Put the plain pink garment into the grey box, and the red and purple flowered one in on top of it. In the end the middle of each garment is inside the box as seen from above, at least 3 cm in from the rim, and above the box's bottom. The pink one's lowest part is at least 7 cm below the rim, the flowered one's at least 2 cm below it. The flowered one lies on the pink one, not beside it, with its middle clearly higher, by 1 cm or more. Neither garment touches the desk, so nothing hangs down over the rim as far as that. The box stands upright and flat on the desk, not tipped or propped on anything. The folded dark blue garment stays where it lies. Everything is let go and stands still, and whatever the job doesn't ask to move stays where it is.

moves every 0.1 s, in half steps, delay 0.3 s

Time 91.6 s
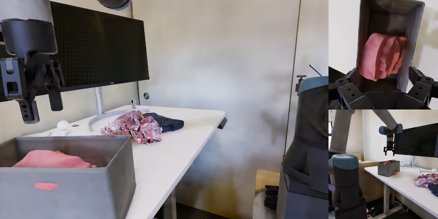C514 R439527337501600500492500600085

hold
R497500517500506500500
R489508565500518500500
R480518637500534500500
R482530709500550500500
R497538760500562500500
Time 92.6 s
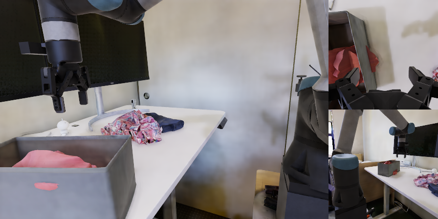C514 R437533383500600500530500595085

R561534693500548500500
R571530669500542500500
R579530660498540499500
R598534683498548499500
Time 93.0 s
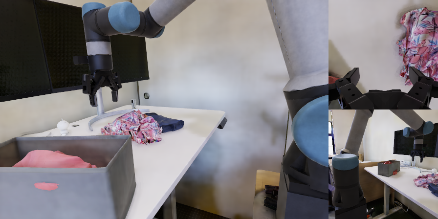C514 R447538421500600500559500581085

R567524613498532499500
R533514550500514500500
R511508513
R501506503
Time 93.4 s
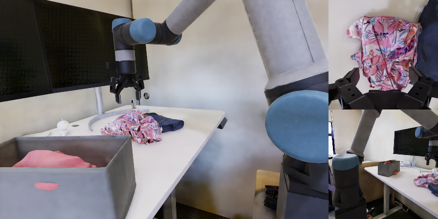C514 R461542447500600500576500565085

R502506501
R502506501
R503506499
R502504501
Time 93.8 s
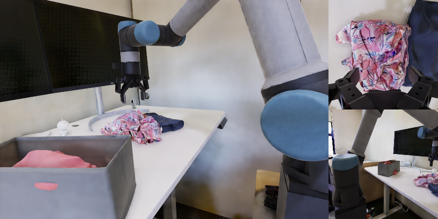C514 R461543448500600500577500564085

R502504501
hold
hold
hold
R500514500500504500500
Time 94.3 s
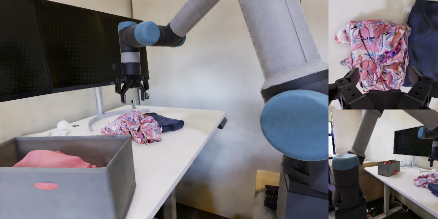C514 R462543449500600500577500564085

R500526500500506500500
R501534503500508500500
R501526503
R501528503500506500500
R500530500
R502536501500506500500
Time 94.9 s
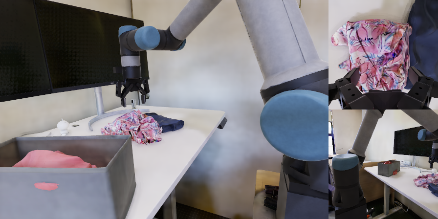C514 R462548449500600500580500561085

R502528501
R502528501500504500500
R500528500
R500532500500504500500
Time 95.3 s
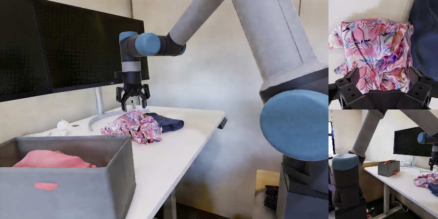C514 R462553449500600500581500558085

R500528500
R500526500
R500524500
R501524498
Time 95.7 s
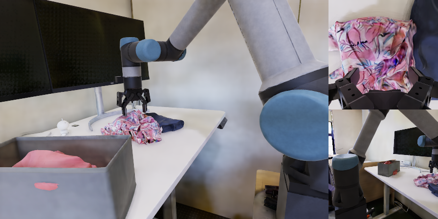C514 R462558450500600500582500557085

R501520498
R501518498
R500516500
R500516500
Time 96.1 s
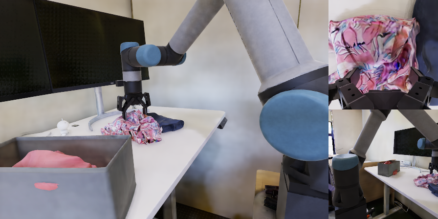C514 R462562449500600500582500557085

R500514500
R501514498
R501512498
R501512498
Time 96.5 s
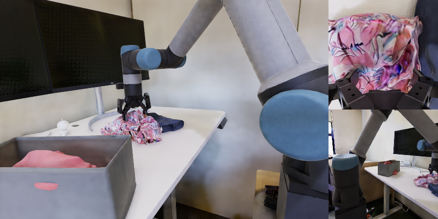C514 R462565450500600500582500557085

R500510500
R500510500
R501508498
R501508498
